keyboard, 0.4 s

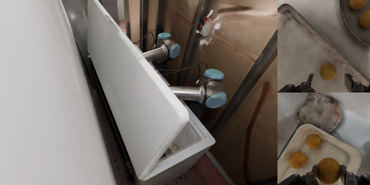R -73 1355 1000, 1 98 19, 80 11 -58, 47. L 7 1382 672, 1 100 0, -37 1 -93, 63. Camera 1471, 0 75 66, 100 0 0

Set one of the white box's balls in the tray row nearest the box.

R> x40 L> s2 x1
